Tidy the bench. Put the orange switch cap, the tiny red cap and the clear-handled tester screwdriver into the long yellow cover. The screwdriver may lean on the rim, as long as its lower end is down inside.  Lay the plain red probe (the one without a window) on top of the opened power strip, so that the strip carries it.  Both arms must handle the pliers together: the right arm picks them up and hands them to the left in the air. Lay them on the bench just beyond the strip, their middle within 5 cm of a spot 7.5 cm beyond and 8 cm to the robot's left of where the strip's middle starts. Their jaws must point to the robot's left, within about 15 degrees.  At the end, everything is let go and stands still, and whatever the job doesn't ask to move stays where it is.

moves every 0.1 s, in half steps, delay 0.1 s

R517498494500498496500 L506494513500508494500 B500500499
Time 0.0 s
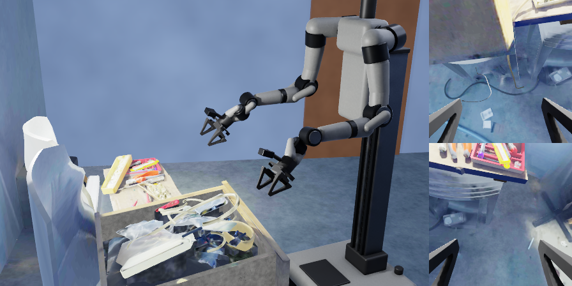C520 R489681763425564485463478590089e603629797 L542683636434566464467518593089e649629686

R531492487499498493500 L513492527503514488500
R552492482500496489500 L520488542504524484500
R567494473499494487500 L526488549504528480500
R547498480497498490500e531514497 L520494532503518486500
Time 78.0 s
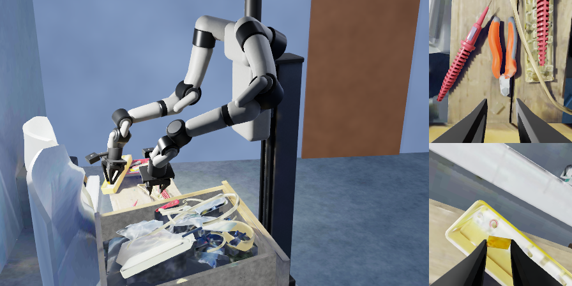C520 R400700691482597485439501579026e475620731 L452677622485593535593501538032e537586600

R493496501
R496498500
hold
hold
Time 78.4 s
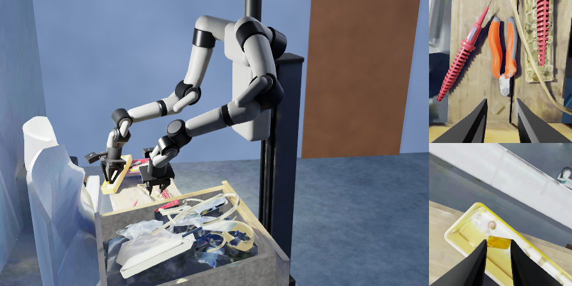C520 R399700691481597486439500579026e475620730 L452677622485593535593501538032e537586600

hold
hold
R500498500500500500514
R500498500500500500506
R500498500500500500505
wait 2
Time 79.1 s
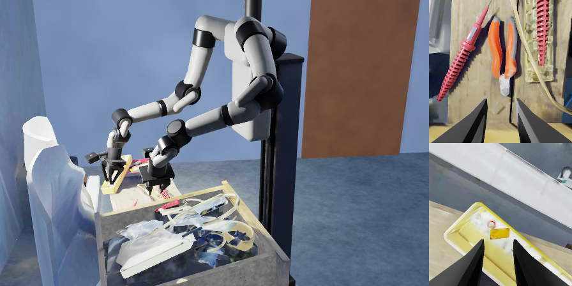C520 R399700691481597486439500579032e475620730 L452677622485593535593501538032e537586600

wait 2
R500488500
R502476501
R501468496
R504472500
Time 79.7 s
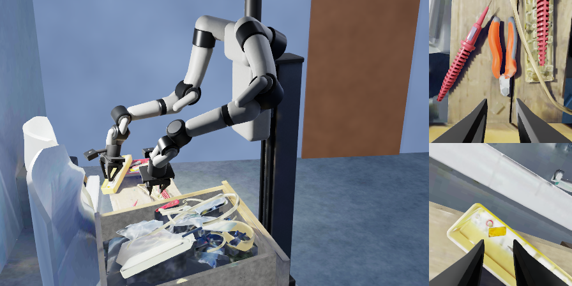C520 R398696692480597486440499580032e475620731 L452677622485593535593501538032e537586600

R512458496
R516442498
R530428506
R551424514
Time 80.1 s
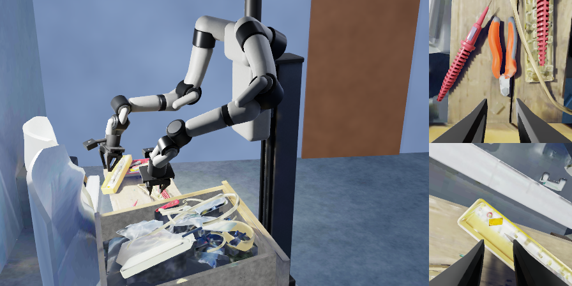C520 R399685693479597487440498580032e475621735 L452677622485593535593501538032e537586600

R556444516
R544460520
R522480515
R506492507
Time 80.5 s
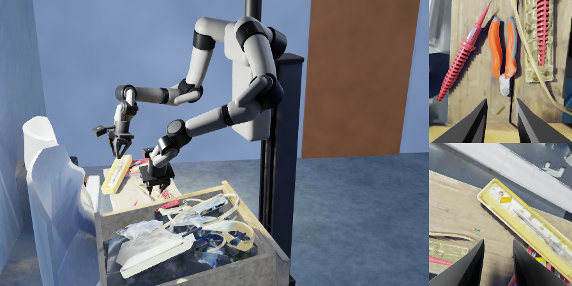C520 R408674694481597486439499580032e476621744 L452677622485593535593501538032e537586600

hold
hold
hold
hold
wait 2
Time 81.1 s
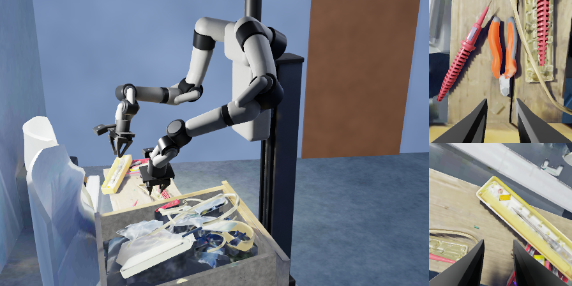C520 R408673695481597486439499579032e476621746 L452677622485593535593501538032e537586600

hold
hold
hold
hold
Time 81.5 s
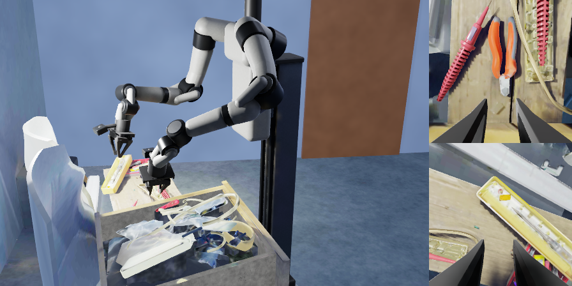C520 R408673695481597486439499579032e476621746 L452677622485593535593501538032e537586600

hold
hold
hold
hold
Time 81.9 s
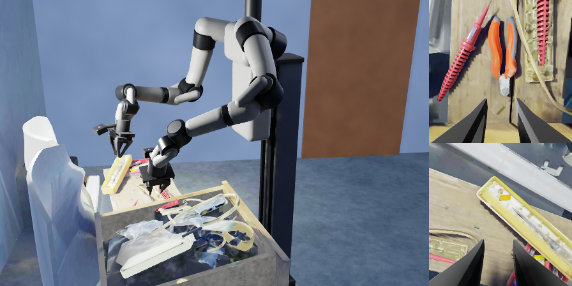C520 R408673695481597486439499579032e476621746 L452677622485593535593501538032e537586600

done
